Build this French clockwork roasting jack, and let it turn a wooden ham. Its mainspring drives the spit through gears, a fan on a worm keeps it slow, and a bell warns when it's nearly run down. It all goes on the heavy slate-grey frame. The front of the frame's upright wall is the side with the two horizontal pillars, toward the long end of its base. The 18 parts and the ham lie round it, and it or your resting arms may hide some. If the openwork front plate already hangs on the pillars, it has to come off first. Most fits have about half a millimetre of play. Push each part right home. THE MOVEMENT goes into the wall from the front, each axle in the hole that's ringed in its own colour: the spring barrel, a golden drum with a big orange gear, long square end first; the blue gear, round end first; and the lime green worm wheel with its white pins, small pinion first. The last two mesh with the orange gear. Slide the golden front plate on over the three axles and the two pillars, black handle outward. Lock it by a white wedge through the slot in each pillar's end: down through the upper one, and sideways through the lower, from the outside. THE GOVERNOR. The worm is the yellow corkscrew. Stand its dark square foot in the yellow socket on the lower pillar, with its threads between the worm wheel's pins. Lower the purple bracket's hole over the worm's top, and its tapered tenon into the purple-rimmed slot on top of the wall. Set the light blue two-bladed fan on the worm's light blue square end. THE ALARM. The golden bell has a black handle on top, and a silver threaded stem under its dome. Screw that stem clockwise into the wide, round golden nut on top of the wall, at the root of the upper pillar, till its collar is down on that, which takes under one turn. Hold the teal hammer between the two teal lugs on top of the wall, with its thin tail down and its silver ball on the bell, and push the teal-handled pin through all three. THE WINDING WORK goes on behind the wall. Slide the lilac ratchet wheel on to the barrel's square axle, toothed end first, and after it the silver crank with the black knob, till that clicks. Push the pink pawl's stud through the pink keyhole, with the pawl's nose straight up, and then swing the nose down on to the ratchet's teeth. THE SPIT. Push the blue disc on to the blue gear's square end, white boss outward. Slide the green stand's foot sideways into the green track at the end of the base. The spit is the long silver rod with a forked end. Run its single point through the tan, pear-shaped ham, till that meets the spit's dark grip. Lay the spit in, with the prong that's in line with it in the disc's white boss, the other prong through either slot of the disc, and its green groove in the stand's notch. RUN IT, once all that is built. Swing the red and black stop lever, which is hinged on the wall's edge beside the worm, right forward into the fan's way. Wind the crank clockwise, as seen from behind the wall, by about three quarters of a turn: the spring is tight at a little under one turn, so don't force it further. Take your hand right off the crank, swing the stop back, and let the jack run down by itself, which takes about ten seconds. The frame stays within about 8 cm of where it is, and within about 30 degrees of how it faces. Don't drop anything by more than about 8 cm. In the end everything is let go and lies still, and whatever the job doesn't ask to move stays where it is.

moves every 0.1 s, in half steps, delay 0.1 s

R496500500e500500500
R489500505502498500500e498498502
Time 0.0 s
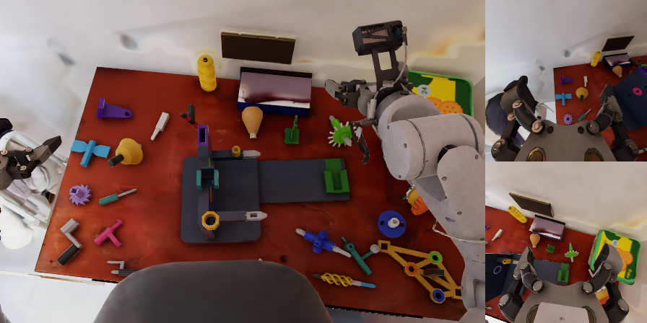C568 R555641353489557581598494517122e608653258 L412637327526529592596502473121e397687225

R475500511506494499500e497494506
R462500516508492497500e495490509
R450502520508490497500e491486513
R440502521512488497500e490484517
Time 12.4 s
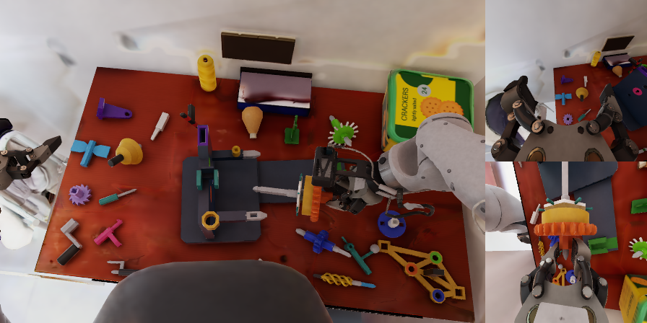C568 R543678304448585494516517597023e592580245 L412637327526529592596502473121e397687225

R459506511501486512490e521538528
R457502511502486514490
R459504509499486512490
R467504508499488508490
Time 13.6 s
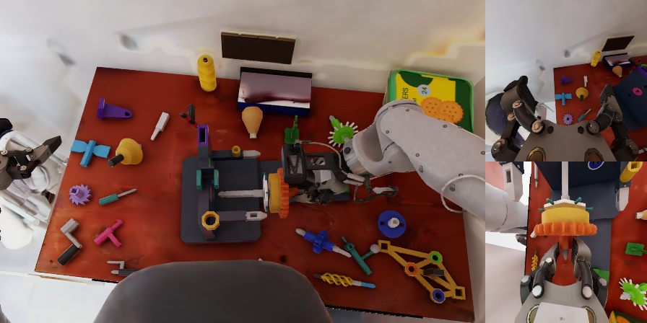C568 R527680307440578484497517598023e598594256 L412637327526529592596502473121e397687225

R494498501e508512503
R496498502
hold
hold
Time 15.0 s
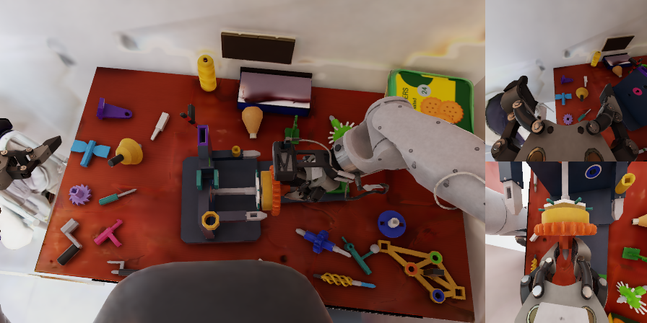C568 R523679308440578485497517599023e597595258 L412637327526529592596502473121e397687225

R479502496
R477500496
R480500498
R478502498e497510510
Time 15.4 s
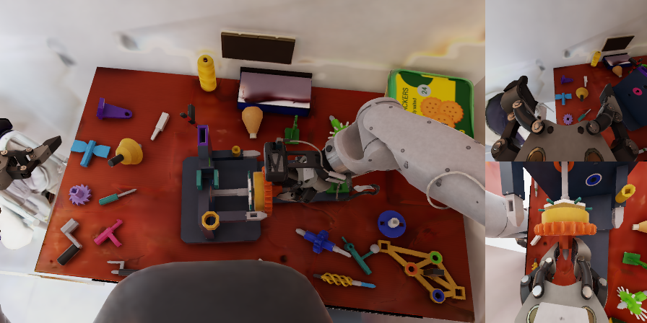C568 R519679308439578485497517599023e596595259 L412637327526529592596502473121e397687225

R484502498e503514508
R486500498
R484500498
R479502496
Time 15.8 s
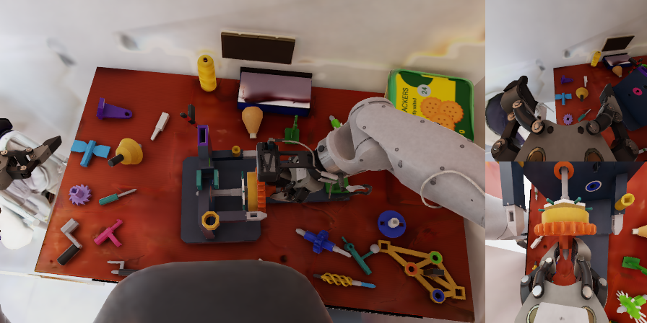C568 R516679308439578485497517599023e596596260 L412637327526529592596502473121e397687225

R477502496
R477502496e495512511
R479502496e497514512
R479500496
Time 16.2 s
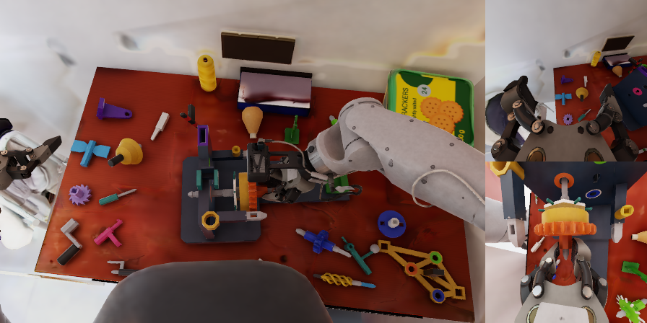C568 R512679307440578485497517599023e594596262 L412637327526529592596502473121e397687225

R480500498
R484502498
R486502498
R482502498e499514510
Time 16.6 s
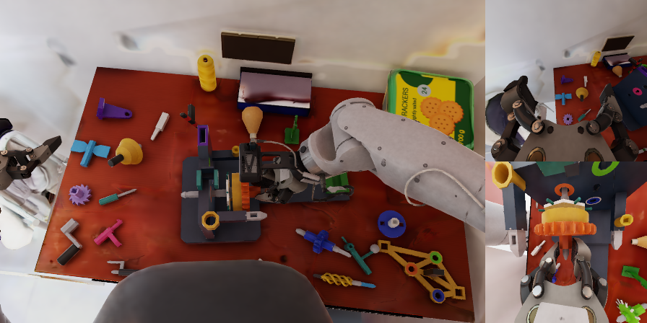C568 R509679307439578485497517599023e593597263 L412637327526529592596502473121e397687225

R478500498e497516512
R480500498
R482500498
R482500498
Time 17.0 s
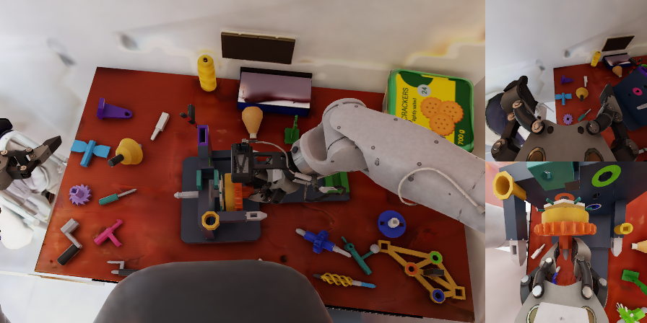C568 R505679307440578484497517598023e592599264 L412637327526529592596502473121e397687225

R484502498
R484502500
R484500500e497514510
R486500500e501516510
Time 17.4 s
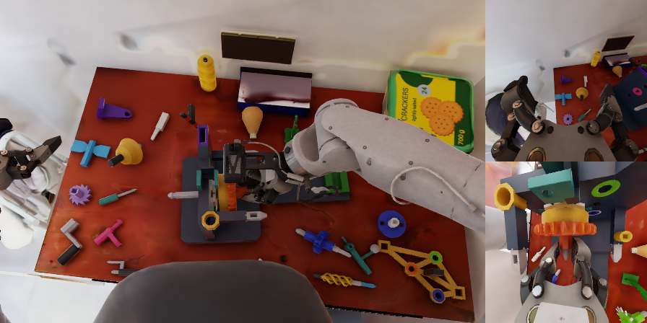C568 R502679307440578484496517599023e591599265 L412637327526529592596502473121e397687225

R492500499
R496502498
R496500498
hold
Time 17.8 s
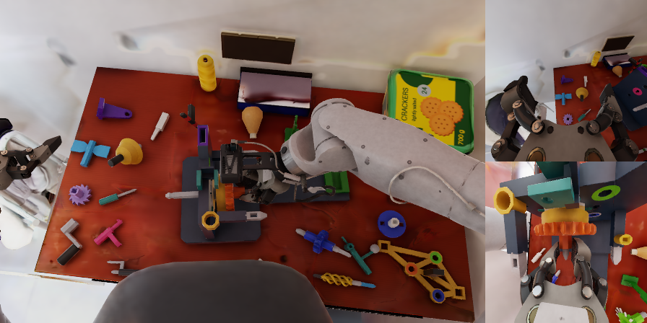C568 R501679307440578484496517598023e591600266 L412637327526529592596502473121e397687225

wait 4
R498498500
R500498500
R500498500500500500516
R500498500500500500516
R506490501500500500514
R515482504e515506494
R531470509498502496500e521500486
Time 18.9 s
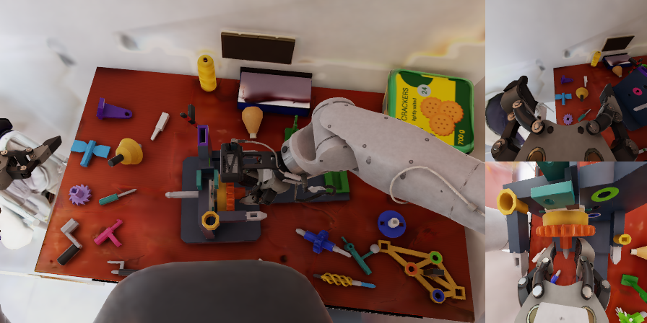C568 R502678307440578484496517598037e591600266 L412637327526529592596502473121e397687225

R541460510495504494500
R553466510492508485500
R559478510487512473500
R561486507484512467500
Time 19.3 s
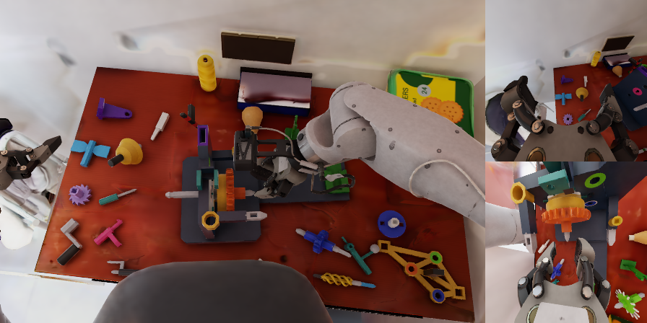C568 R510671308445582482502523597038e593597263 L412637327526529592596502473121e397687225

R559486508486512467500e482480498
R562490511486514467500e486492502
R555488510485516469500
R552496514485518471500
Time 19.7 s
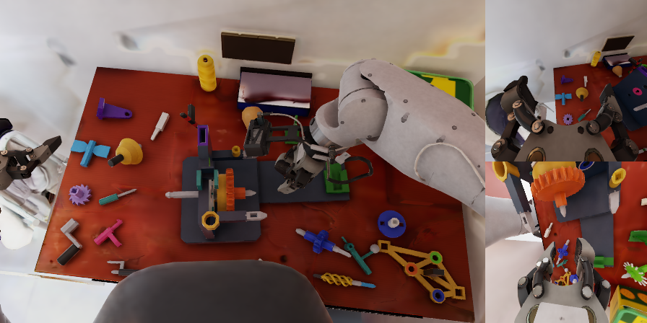C568 R522668309463590476518532593038e589593262 L412637327526529592596502473121e397687225

R551500521487520475500
R551506525489524477500
R549510527490528479500
R544516531492530483500
